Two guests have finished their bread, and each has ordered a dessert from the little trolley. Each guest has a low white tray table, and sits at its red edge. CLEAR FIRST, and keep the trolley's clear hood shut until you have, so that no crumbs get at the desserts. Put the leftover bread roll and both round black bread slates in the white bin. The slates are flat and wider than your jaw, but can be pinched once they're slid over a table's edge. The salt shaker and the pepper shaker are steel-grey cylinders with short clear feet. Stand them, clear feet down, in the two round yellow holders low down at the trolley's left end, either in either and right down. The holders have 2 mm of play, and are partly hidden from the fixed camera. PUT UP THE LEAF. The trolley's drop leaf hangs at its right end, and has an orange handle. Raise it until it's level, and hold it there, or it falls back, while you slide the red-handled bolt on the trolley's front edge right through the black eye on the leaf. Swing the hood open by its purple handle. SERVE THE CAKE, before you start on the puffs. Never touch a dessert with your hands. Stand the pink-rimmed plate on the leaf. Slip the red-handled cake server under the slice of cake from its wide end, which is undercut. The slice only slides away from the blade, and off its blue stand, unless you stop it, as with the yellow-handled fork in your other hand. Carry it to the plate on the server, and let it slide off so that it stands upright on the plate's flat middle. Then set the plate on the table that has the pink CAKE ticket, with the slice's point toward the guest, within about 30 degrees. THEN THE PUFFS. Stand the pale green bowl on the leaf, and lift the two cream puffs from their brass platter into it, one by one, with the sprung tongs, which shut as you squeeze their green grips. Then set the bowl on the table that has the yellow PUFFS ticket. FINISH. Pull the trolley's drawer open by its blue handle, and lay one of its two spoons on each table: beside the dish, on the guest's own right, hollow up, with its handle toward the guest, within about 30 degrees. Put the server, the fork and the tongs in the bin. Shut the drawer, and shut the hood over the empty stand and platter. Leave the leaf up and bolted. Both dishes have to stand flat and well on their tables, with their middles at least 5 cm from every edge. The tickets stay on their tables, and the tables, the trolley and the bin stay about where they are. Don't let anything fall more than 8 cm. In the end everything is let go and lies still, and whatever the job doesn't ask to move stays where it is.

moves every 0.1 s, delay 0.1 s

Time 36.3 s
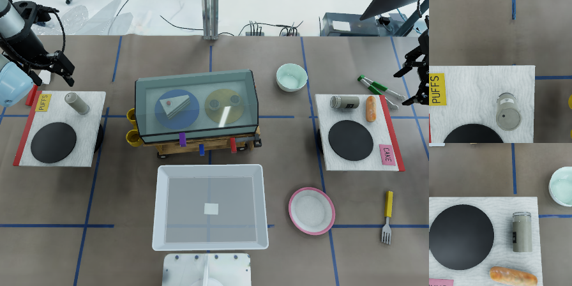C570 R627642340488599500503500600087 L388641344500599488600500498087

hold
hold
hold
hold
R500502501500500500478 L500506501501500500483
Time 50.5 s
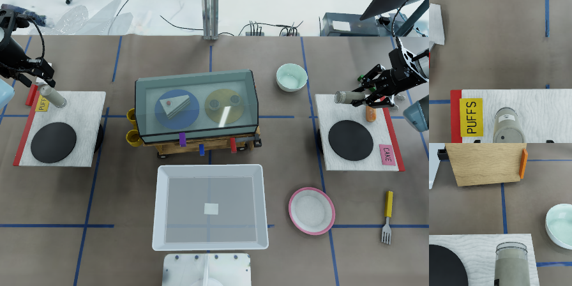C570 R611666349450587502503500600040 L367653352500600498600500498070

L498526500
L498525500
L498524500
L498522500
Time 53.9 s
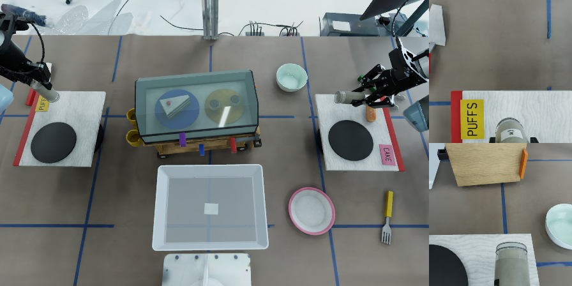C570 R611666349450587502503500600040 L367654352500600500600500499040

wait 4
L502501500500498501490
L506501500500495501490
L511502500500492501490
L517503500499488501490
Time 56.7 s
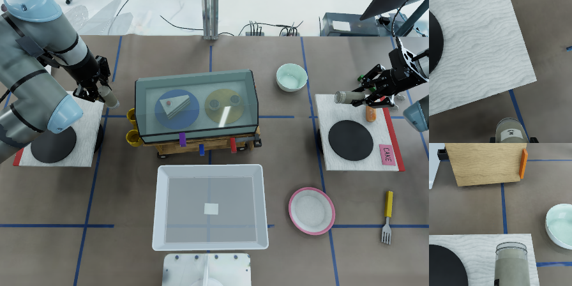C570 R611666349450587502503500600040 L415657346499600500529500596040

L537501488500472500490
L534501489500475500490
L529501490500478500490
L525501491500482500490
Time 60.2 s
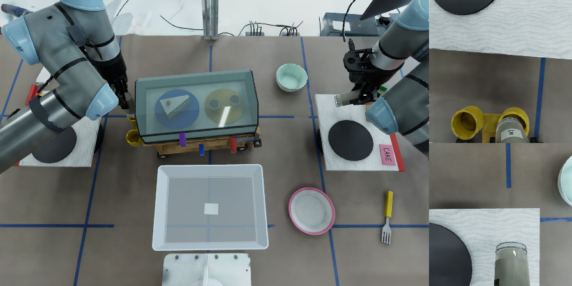C570 R611662348515599499503500600040 L429661342497597477490522597040

R498496499500499479490 L499508503492500500490
R498497499500499483490 L500506502496500500490
R498496499499499481490 L500505502
R497496499499500478490 L500504502
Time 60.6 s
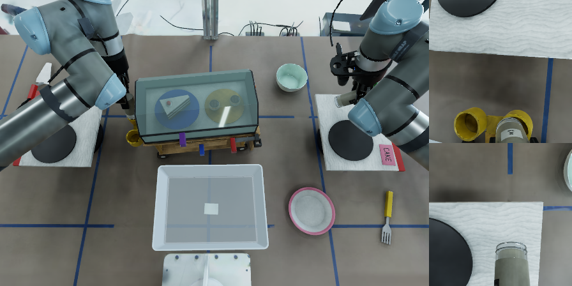C570 R610661348530595499503500600040 L429663343496595469490531595040

R497496499499500475490 L500502503
R498497499499500473490 L500502503
R498497499499500471490 L500501504501500500490
R498498499499500471490 L500500504502500500490
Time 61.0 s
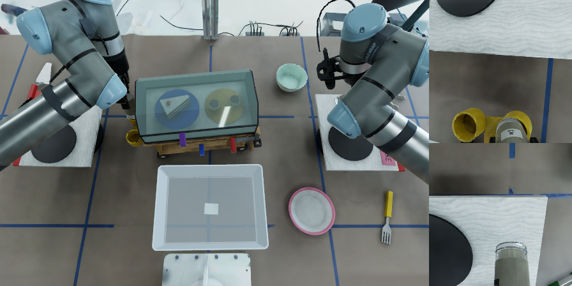C570 R610661348548588498503500600040 L428664343496595468490531594040

R497498499499500469490 L500500503504500500490
R497498499499500467490 L500500502506500501490
R496499499499499468490 L500500500508500501490
R496500499499499469490 L500501498510500501490
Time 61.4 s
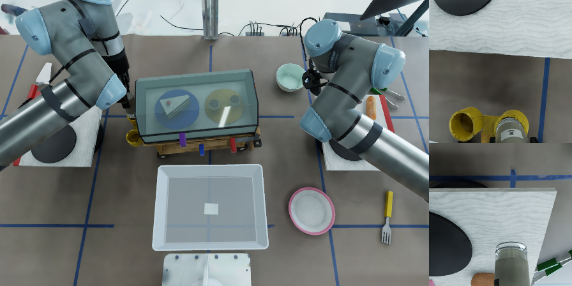C570 R610660348569573498504500600040 L429664344496596471490529595040

R496501499499499474490 L500501497511501501490
R497502499499499480490 L500502497511501501490
R497503499500500485490 L500502497510501501490
R498503500500500491490 L500502498508500501490
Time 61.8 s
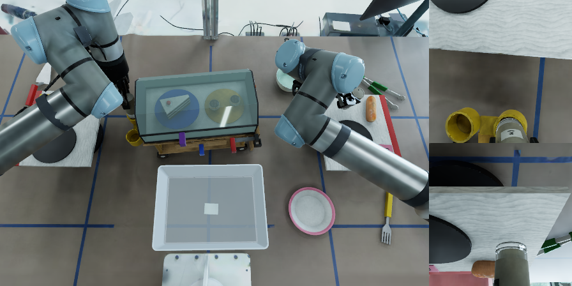C570 R610660348583556497503500600040 L429664344496598479490521597040

R498504500500500494490 L500501498506500501490
R498504500500500497490 L499501498505500501490
R499505499 L499501498504500501490
R499505499 L499501498503500501490
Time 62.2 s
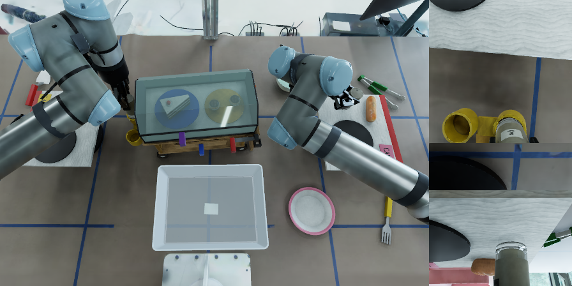C570 R609661348586550497503500600040 L429664343495599484490515598040

R499505499 L500501499503500500490
R499504499 L500502498503500500490
R499503499 L500502498504500500490
R499502499 L500503498504501500490
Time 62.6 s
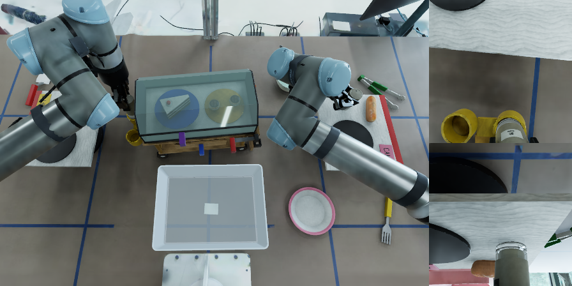C570 R609662348586550497503500600040 L429665343495599486489513599040

R499502499 L500503497504501501490
L500502498503501501490
L500502498
hold
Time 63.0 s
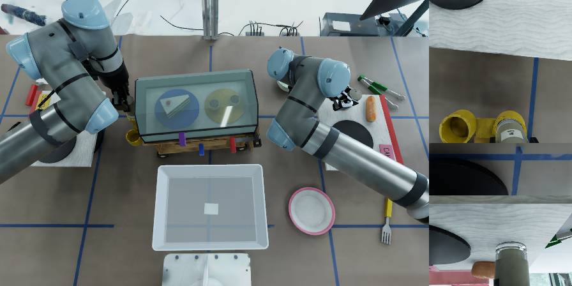C570 R609662348586550497503500600040 L429665342494599489490510599040

hold
hold
hold
hold
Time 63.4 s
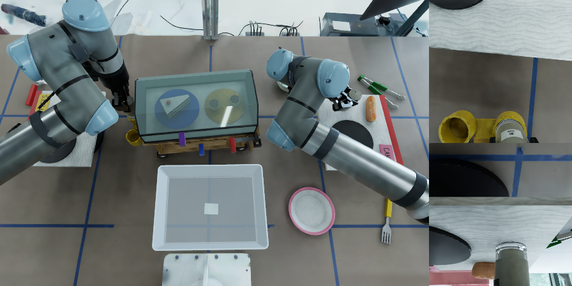C570 R609662347587550497503500600040 L429665342494599490490509599040

hold
L500503498503500500490
L501505496506500500490
L501507495508500500490
L501508495509500501490
L501512496507499500490
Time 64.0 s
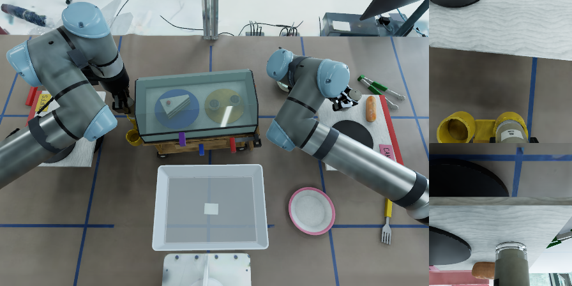C570 R609662347587550497503500600040 L429666341494600494490505599040

L501515497504499500490
L501513498
L501509499
R500500500500500500518 L501506500500500500515
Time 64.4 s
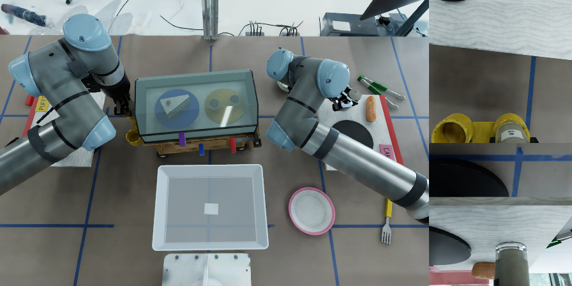C570 R609662347587550497503500600040 L429669341493600499490500599040

R500500500500500500518 L501503500500500500515
R500500500500500500518 L501502500500500500515
R500500500500500500518 L501500500500500500515
R500500500500500500517 L500500500500500500514
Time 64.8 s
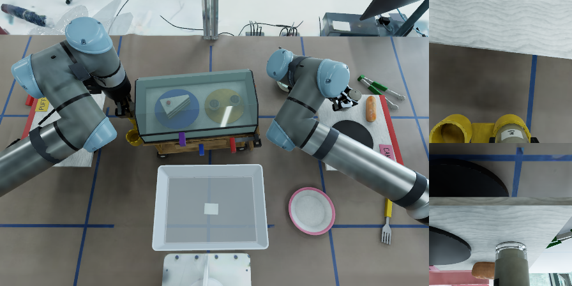C570 R609662347587550497503500600048 L429671341493600499489500599048

hold
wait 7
R500500500500500507500 L500493500
R499501500500500515500 L500488500
R499502500500500522500 L501483500
